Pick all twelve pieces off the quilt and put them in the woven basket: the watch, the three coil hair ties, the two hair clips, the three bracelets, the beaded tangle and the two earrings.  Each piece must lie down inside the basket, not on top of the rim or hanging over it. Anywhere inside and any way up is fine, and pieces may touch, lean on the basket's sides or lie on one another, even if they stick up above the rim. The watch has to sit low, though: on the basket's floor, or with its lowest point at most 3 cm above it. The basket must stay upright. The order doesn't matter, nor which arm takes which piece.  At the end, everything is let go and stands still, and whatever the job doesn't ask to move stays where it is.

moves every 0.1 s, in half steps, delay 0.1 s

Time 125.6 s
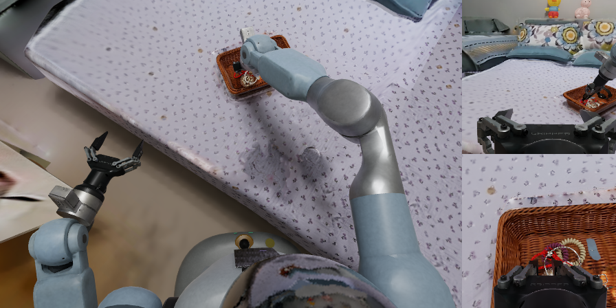C570 R506723418487589544595499531022e560618313 L428667327525526593597499475104e419677171

hold
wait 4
R510476488500504500500
R523454475500510500500
R525442466500512500500
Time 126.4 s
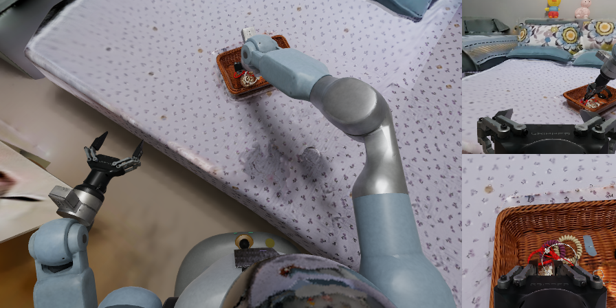C570 R509720416489589544596498528022e563615313 L428667327525526593597499475104e419677171

R520448457498510500500
R523460448496508503500
R529466447498510502500e571474488
R534478445498512500500e573488486
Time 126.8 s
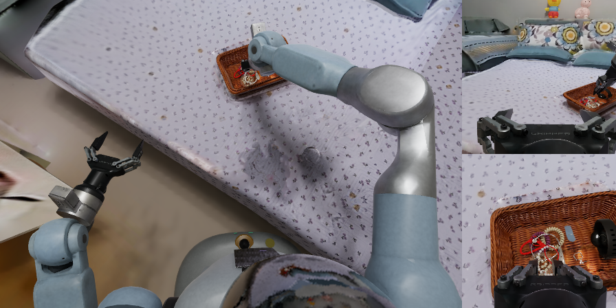C570 R516710409493589545598499518022e576605312 L428667327525526593597499475104e419677171

R528488439498510502500
R532494439498510502500
R538500440498510500500
R538504442498510500500e560510481
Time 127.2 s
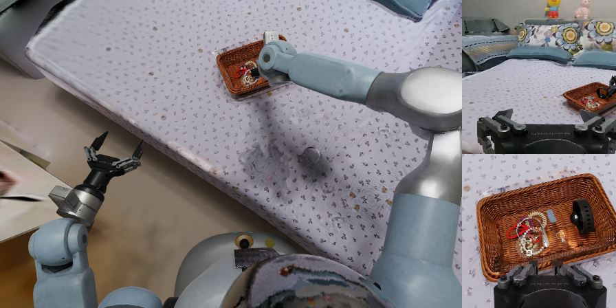C570 R525708398497589545600499509022e589603308 L428667327525526593597499475104e419677171

R538506440498510500500e564520479
R536510438496510503500
R534510439496510503500
R538510442498512500500
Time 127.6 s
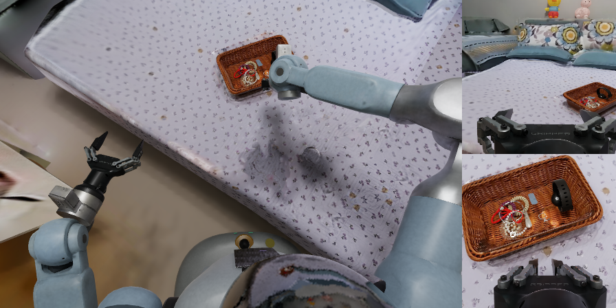C570 R535710385501590543600500499022e602605303 L428667327525526593597499475104e419677171

R538510444498512500500e553526474
R538512442498510500500e557534472
R538514440498512502500
R536514440498510502500
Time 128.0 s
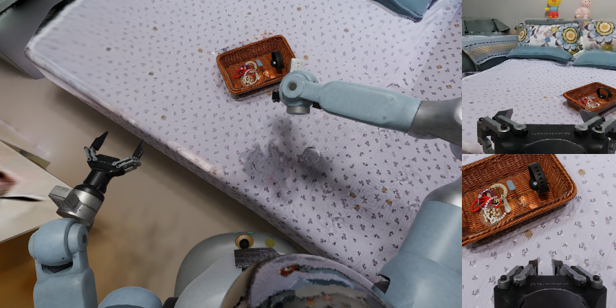C570 R544711376505590543600499491022e611608299 L428667327525526593597499475104e419677171

R538512442498510500500
R542514441498512500500e544526467
R540514442498512500500e546532465
R538514440496512501500
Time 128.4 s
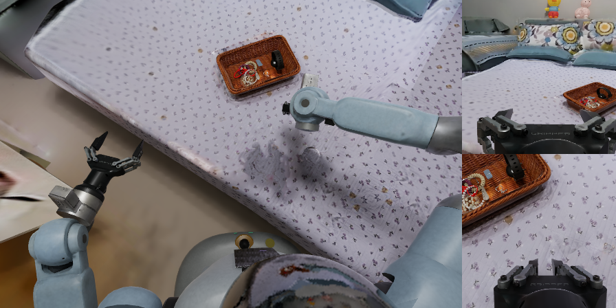C570 R554714363509591541598499480022e621611291 L428667327525526593597499475104e419677171

R536512442498510500500
R538512444498512502500
R542514439498512500500
R542512441498512500500
